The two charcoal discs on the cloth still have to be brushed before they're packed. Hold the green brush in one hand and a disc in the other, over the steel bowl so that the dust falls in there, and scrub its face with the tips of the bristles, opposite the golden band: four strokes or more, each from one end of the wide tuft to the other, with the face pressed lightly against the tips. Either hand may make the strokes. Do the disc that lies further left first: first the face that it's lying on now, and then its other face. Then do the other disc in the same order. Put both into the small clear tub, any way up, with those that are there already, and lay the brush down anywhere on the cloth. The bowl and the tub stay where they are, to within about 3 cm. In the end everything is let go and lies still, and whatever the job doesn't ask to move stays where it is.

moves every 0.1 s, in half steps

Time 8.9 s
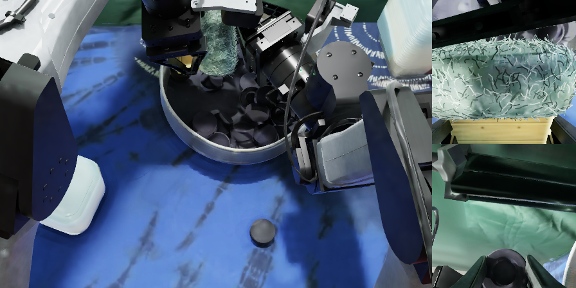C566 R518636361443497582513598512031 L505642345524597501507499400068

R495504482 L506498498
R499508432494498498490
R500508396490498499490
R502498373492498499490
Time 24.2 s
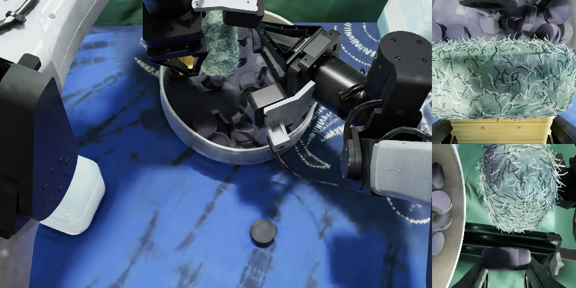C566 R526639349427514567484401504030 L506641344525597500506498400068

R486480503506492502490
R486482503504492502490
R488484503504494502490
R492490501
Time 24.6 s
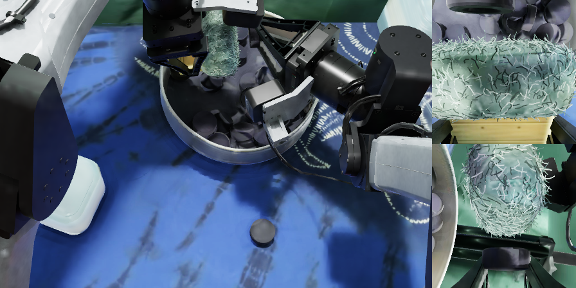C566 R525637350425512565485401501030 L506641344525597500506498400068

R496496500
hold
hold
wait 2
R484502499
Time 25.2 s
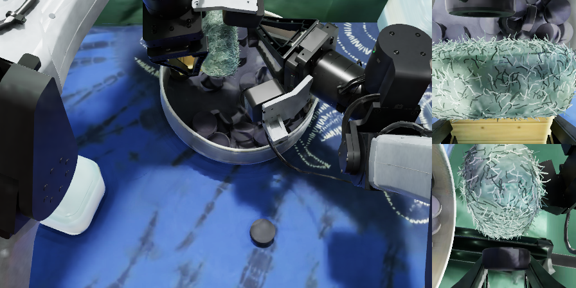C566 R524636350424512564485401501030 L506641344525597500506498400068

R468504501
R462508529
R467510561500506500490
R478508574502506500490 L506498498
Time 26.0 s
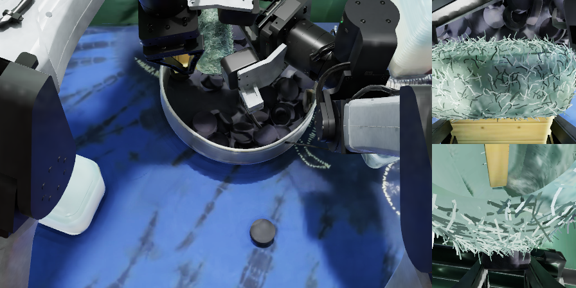C566 R518637360425510565485401499030 L504642345523597500508498400068

R502506398492502499490 L512498495
R502500371494498500490 L508496501
R497498364496494500490 L507496507
R495504384496490500490 L503498508
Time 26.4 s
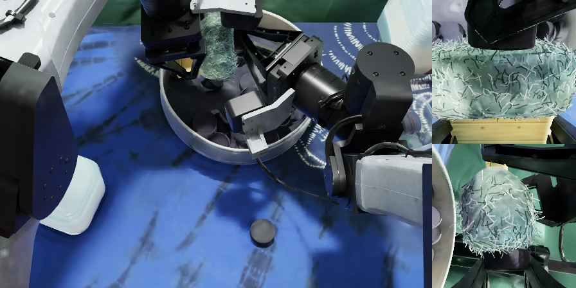C566 R520636346428512568485401501030 L505642343525597498506496400068

R493504406498490500490 L501498508
R488512453496490500490 L501498508
R483514487494490500490 L498498506
R479516534494490500490 L498500504
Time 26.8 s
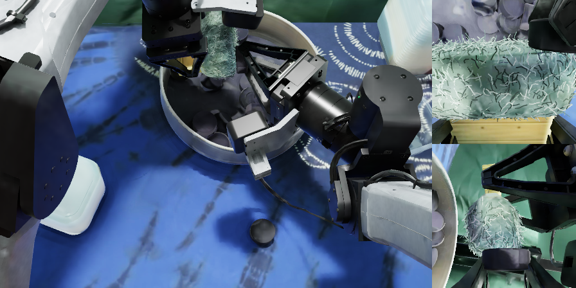C566 R521635340428511568485401500030 L505642345524597500506498400068

R476516570494490500490
R475510594498490500490 L502498494
R478502600502492502490 L505496492
R482502578504492502490 L507496491
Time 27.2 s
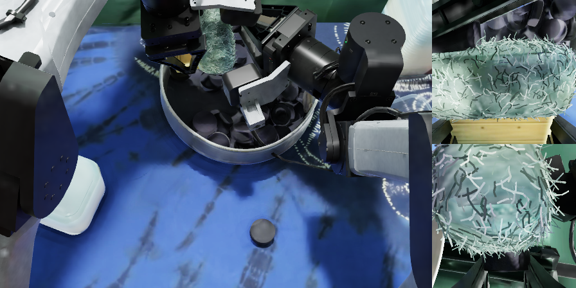C566 R519637355427511567485401500030 L504642346523597501508499400068

R484504553502492500490 L505498492
R487504507498494500490 L504498494
R490502475 L502498494
R495502432496498498490 L503498492
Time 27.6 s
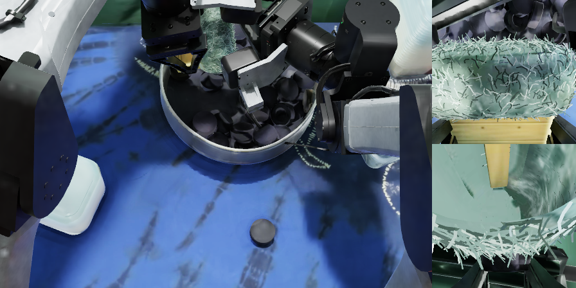C566 R518637361426510566485401499030 L505642345524597500509498400068

R498502394494498498490 L504498494
R498500370494496498490
R493500360496490500490 L499498508
R490504378496488500490 L495500510506498502490
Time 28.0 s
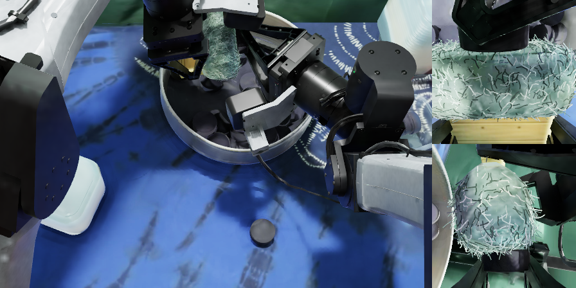C566 R521635345429511570485401500030 L506642343526597498505496400068

R488510401496486500490 L495500508504496502490
R482514447496486500490 L492500505
R478516482494486500490 L490500501
R472518528494486500490 L492500501
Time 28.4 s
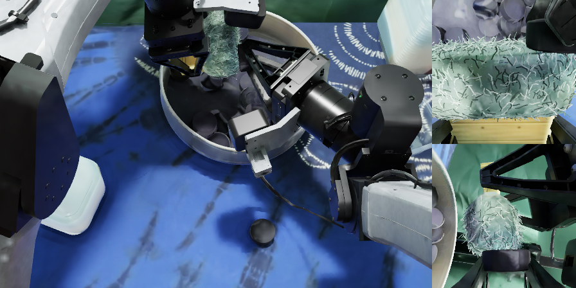C566 R521635341429511569485401500030 L506642345525597500505499400068

R469516567494486500490 L492500499
R471512591498488500490 L497500492
R476504596502490502490 L503498490
R480504576502492500490 L505494492
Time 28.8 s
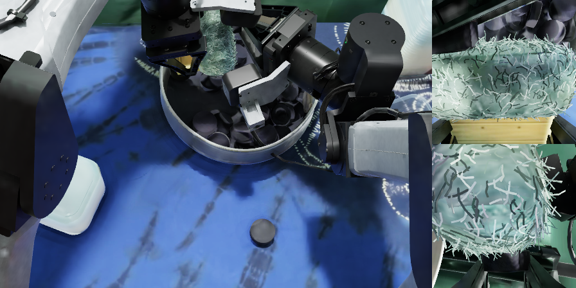C566 R519637357427511567485401500030 L505642345524597500508498400068

R484502553502492500490 L504492494
R489502507500494500490 L502494496
R490504475 L502494496
R497504434494498498490 L504494494
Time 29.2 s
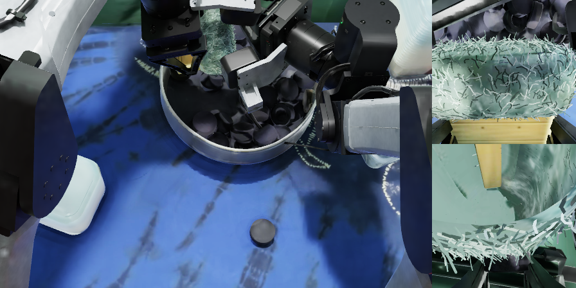C566 R518637361426510566485401499030 L505642345524597499509497400068

R498506396492498499490 L504494494
R500502370494496498490 L502494504
R497502360496492500490 L499496510
R492506380496490500490 L499500512
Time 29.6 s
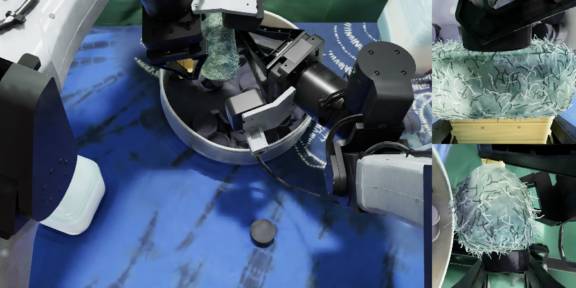C566 R521636347429512569485401501030 L506642343525597498506496400068

R490508402496488500490 L497500510
R503512436488490505490 L496500506
R518514454479492510490 L496500504
R539516467456504522490 L494500504
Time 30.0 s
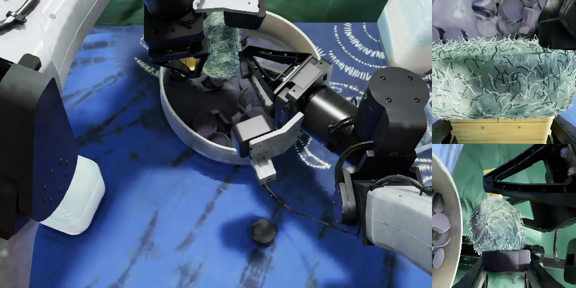C566 R522635338428512568486401503030 L506642344526596499505498400068

R556514473438516531490 L492502503
R561506481423534544490 L490502505
R557498489414548553490 L490502505
R558492497408560557490 L490502505
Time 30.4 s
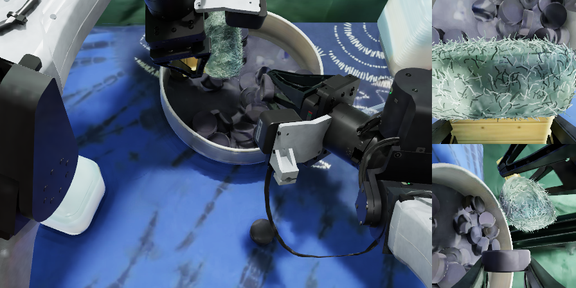C566 R529641332432530567507412547030 L507641344527596499506497400068

R565492507406572558490 L490502505
R571496510408580556490 L490502503
R573500508408586554490 L492504503
R573502508412592551490 L494504500
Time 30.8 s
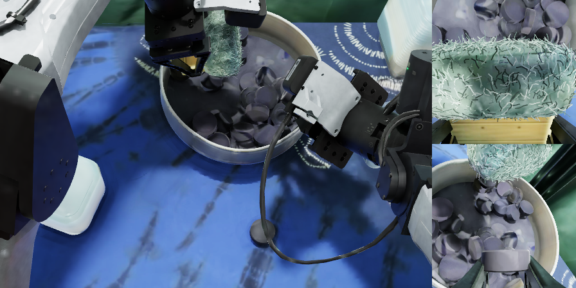C566 R538643331446554565554462576030 L506641344526597500506498400068

R573502508416596549490 L496502500
R575506506417602545490
R577514504417604541490
R576516502420608534490 L500504498
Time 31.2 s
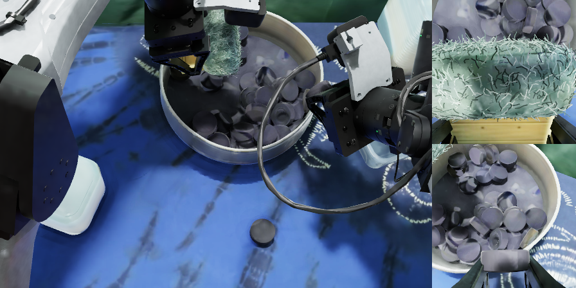C566 R545644331459571557584505554030 L506641345525597500506499400068

R576516500424612530490 L500504498
R578516498428614524490 L500504498
R578516496431618518490 L500504498
R578516496435618509490 L500504498
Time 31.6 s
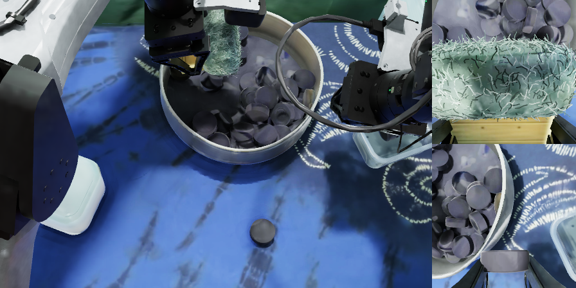C566 R555647330476590536595530488030 L506641345525597500506499400068

R578516494436620503490 L500504498
R580516492441618495490 L500504498
R579516490445616488490
R571514490457600483490
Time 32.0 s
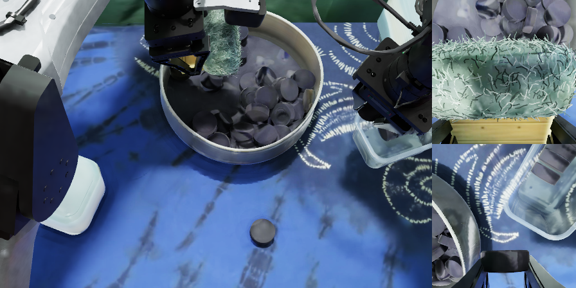C566 R563650329489599512572517433030 L506641345525597500506499400068

R563514491466586481490
R549514490476560482490 L500504498
R539516489485542485490
R531510489491524489490 L500504498
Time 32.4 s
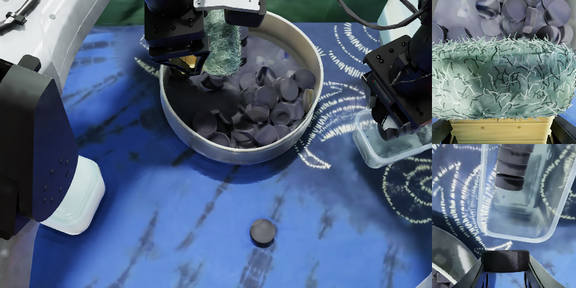C566 R567652329496600503550505414030 L506641345525597500506499400068

R525504488493514491490
R523502488495508492490
R521502490495506492490
R521502488495504492490
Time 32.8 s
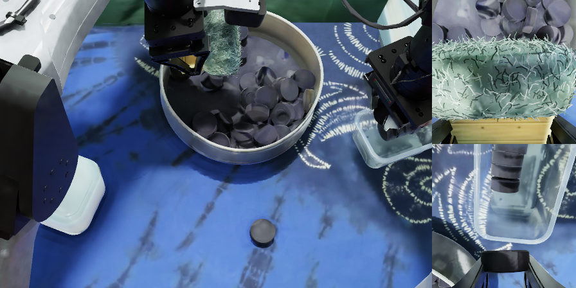C566 R568652329497600503547504412030 L506641345525597500506499400068

R519502488495502492490
R517502491496502494490
R509502491
R506502496
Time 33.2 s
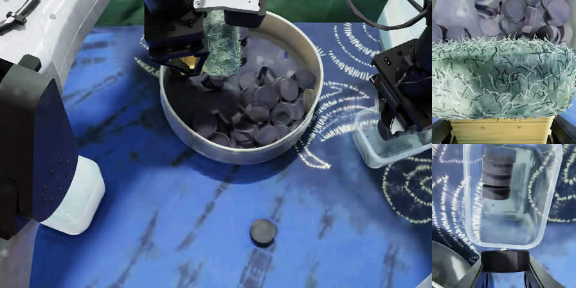C566 R570652328500600501546501411030 L506641344525597500506499400068

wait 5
R498508500
R498516500
R498538498
R498562498
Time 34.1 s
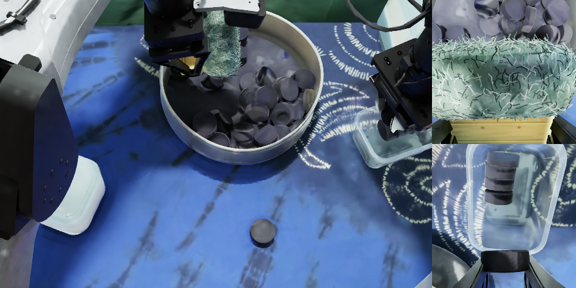C566 R571655329501600503546502411030 L506641344525597500506498400068

R497580488
R497584482492500501490
R495564482494500500490
R495546484
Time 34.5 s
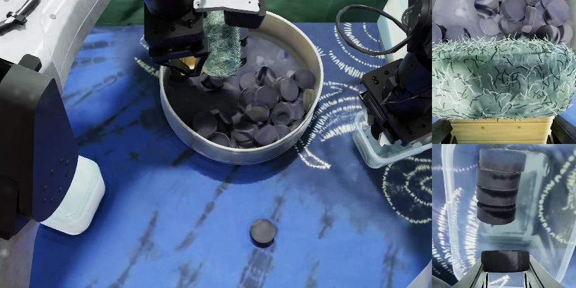C566 R571665329500600501546501411030 L506641344525597500506498400068

R497528486
R497518488
R497516486496498500514
R497514488496498500512
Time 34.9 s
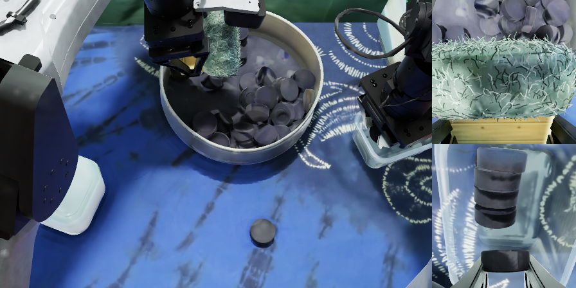C566 R571666329500600501546501411030 L506641344525597500506498400068

R497514488496500500510
R497514488
R497512490
R498508494
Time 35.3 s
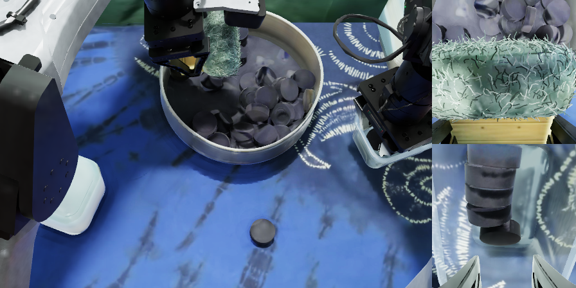C566 R571668328500600500546500411041 L506641344525597500506498400068

R498504498
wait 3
R500488502
R500474506
R501440508500498498500
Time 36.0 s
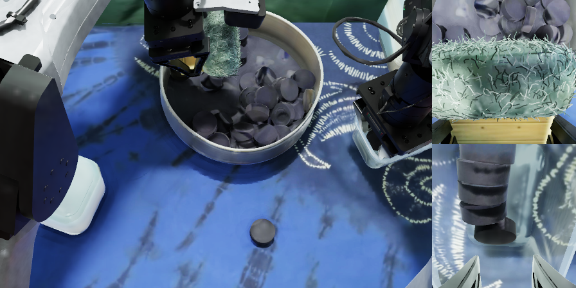C566 R571668327500600498546498411041 L506641344525597500506498400068

R499406516504498496500
R487402511509488485500
R469412494510480473500
R441442465514464455500
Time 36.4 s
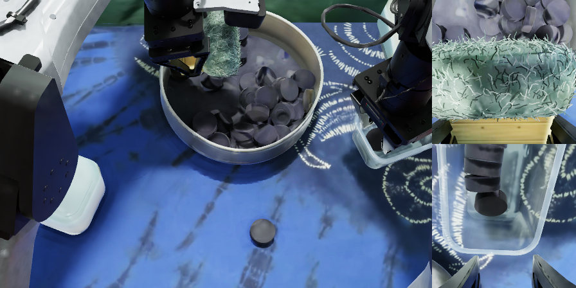C566 R568659324505600494550492414041 L506641344525597500506498400068

R427470444519456440500
R419498418533448431500
R421508414548446428500
R423506412569444436517
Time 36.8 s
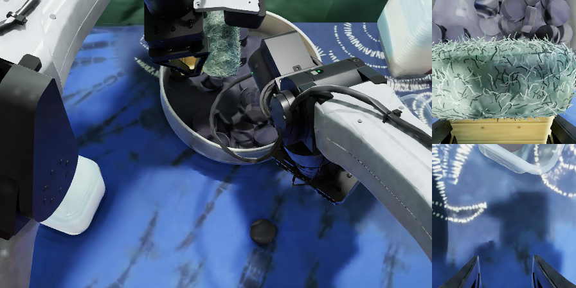C566 R549661309537591518577481439045 L506641344525597500506498400068

R421502418586442449517
R428496430594444472509
R429492441596446494500
R443498462583460511500
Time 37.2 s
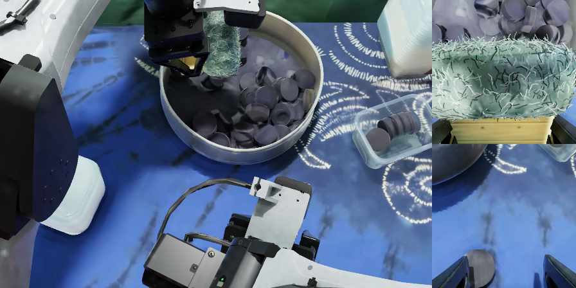C566 R534666294532567567594485470058 L506641344525597500506498400068

R452508476568470521500
R475502492546486518500
R490492501529496514500
R493484507519502513500
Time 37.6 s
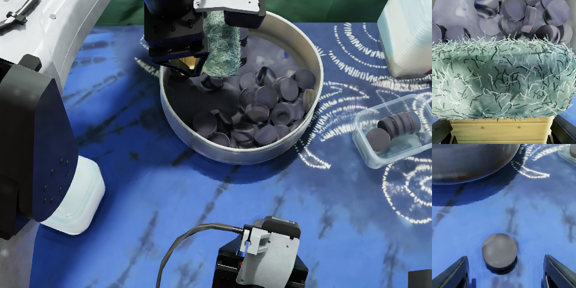C566 R531668291521553582597496478058 L506641344525597500506498400068

R492486505513500507500
R494490502508500505500
R494490502506498504500
R494492502504498504500
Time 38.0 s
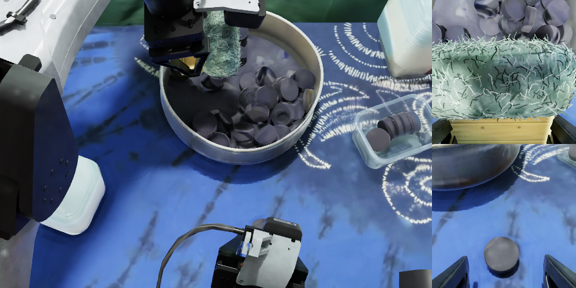C566 R530668292521551584597498477058 L506641344525597500506498400068

R494492500
R496494500
R496496500
R496496500
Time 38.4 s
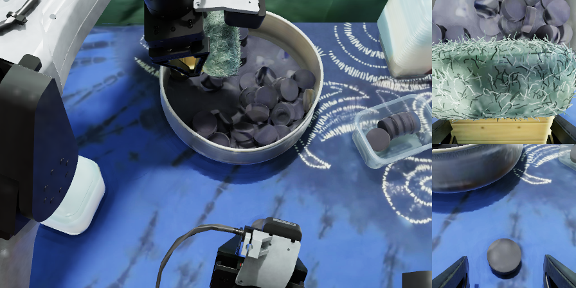C566 R530667292520550584597499478058 L506641344525597500506498400068

hold
hold
hold
hold
R498504504
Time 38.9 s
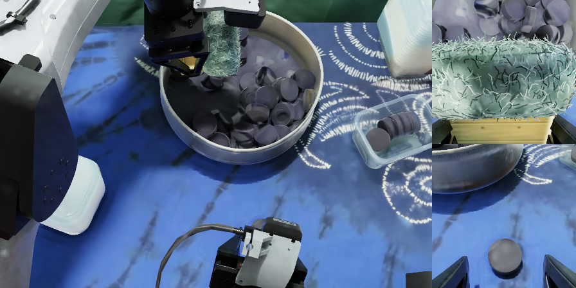C566 R530667292519550584597500478058 L506641344525597500506498400068

R501510508
R508522519
R516532529499500492500
R522532528499498484500
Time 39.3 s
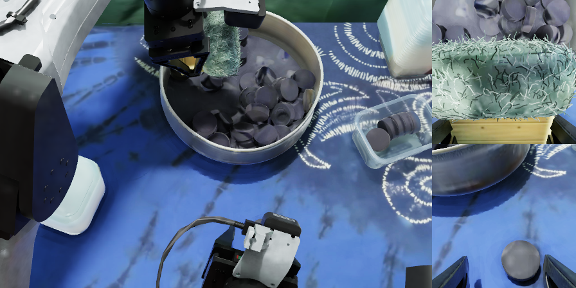C566 R527670294515551585597510477058 L506641344525597500506498400068

R526530524498496476500
R525522512496496476500
R523514506496496478500
R516510503497498484500
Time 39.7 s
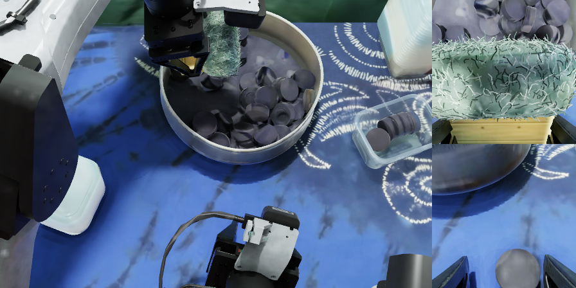C566 R529673297516550585597506478058 L506641344525597500506498400068

R514508501497500486500
R514508501497500488500
R514506501497500490500
R512506501497500492500
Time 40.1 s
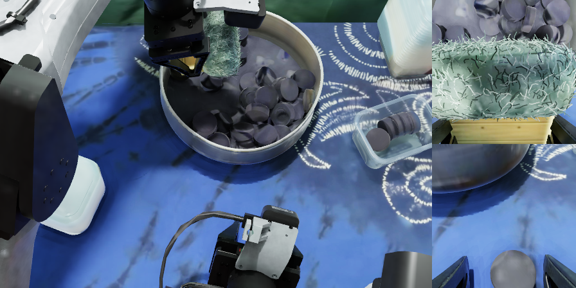C566 R530673297518550585598502478058 L506641344525597500506498400068

R508504499
R504504500
hold
R500502500500500500460
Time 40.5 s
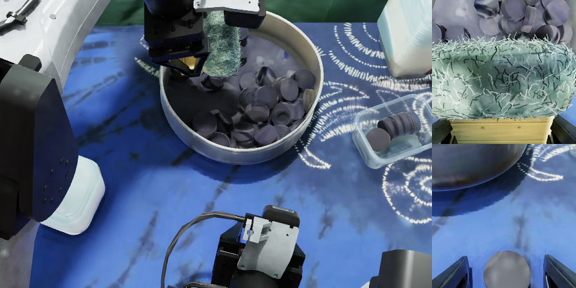C566 R531673297519550584598499478048 L506641344525597500506498400068

R498502500500500502460
R498500500500500502463
R500500500500500500471
R500500500500500500471
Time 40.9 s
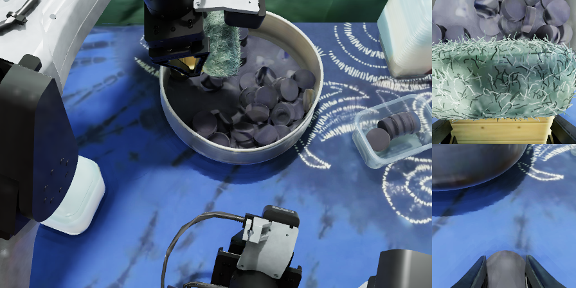C566 R531674297519550585598500478030 L506641344525597500506498400068

R500500500500500500471
R501484508495504508490
R501468516491510517490
R495426537481516542490
R486396553471520563490
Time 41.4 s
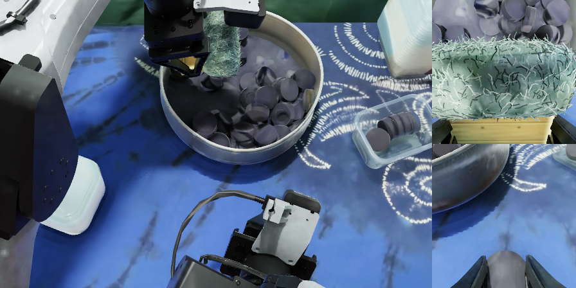C566 R535667301523556579594509467030 L506641344525597500506498400068

R466376579469518593490
R455378592471510609490
R453410592481494614490
R445432591493482619490
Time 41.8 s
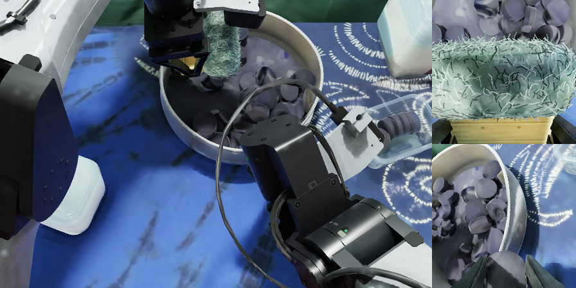C566 R537650318504568573567552448030 L506641344525597500506498400068

R437444589515468615490
R433444590529460608490
R436462575539452591490
R443482563540448577490
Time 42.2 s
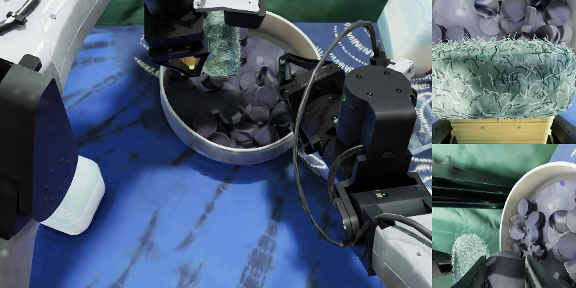C566 R535638338471540587537589471030 L506641344525597500506498400068

R446492548541448555490
R449500540535452537490
R442508523522462522490
R437510515513470513490
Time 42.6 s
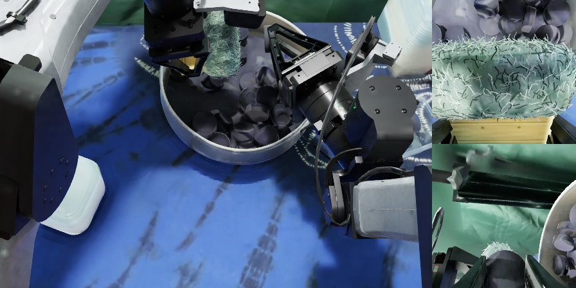C566 R531637348451506587518598503030 L506641344525597500506498400068

R448494508511480507490
R452484506508484505490
R466478503506488504490
R474478504506490504490
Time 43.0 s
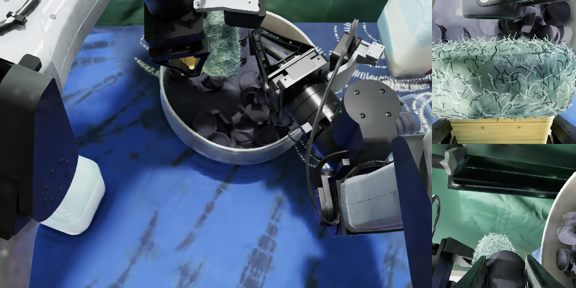C566 R526639349446504584516599506030 L506641344525597500506498400068

R478478506506490504490
R480478506506490504490
R480478506506490504490
R480478506506490504490
R482484503504492502490
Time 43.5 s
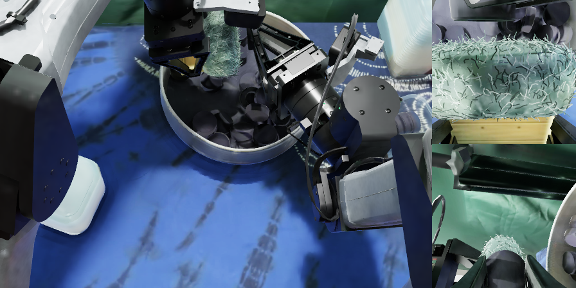C566 R525637349445502584515599508030 L506641344525597500506498400068

R488492501502494502490
R492496501
hold
hold
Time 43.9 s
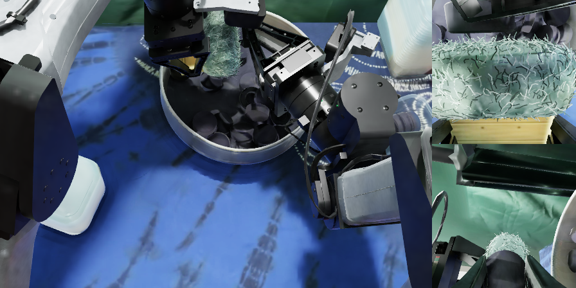C566 R524636350443501582514599509030 L506641344525597500506498400068

hold
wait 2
R494502500
R488504501
R476506530
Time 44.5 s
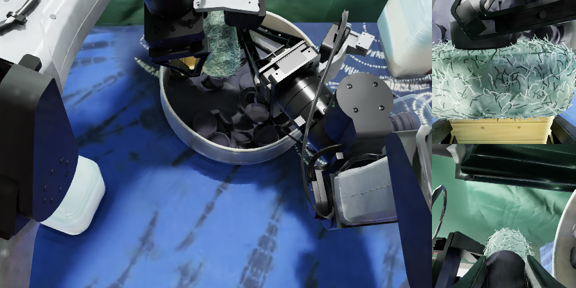C566 R522636350442500581514599509030 L506641344525597500506498400068

R471506559504502500490
R476504570
R485504563506500500490 L504498500
R494502521502500500490 L510498497
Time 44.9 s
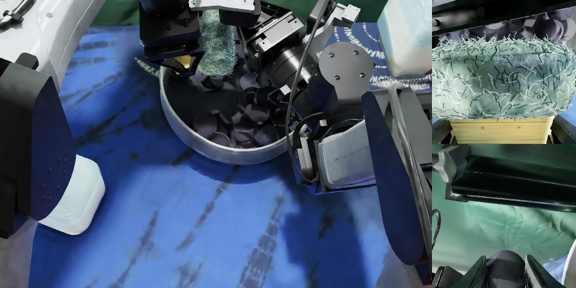C566 R519636361443498582513598512030 L504642345524597500508498400068

R497506482 L508498497
R501504434494500498490 L506498500
R502506396492500499490 L506498500
R502496373494498498490 L506500502
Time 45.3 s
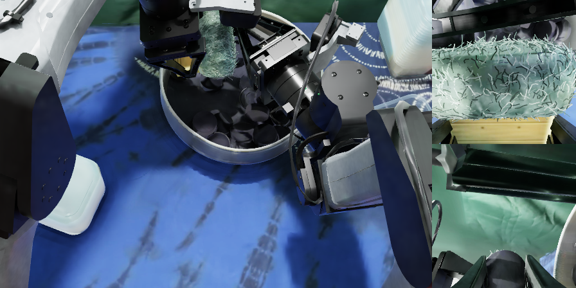C566 R520637355445500583514599509030 L505642344525597499508497400068

R500496370496496498490 L504500504
R499496392498494498490 L506498506
R499502416498494500490 L504498502
R493508462496494498490
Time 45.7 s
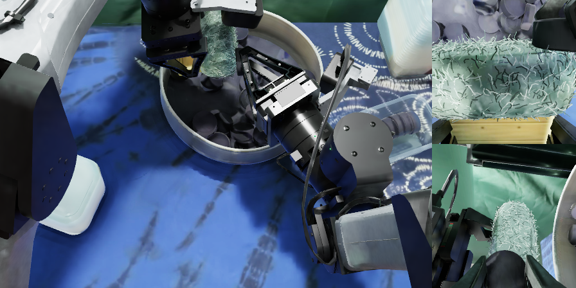C566 R522635339445500584514599509030 L505641344525597499507497400068

R488512497496494498490
R483510541498494498490
R478510580500494498490
R480508602502494500490
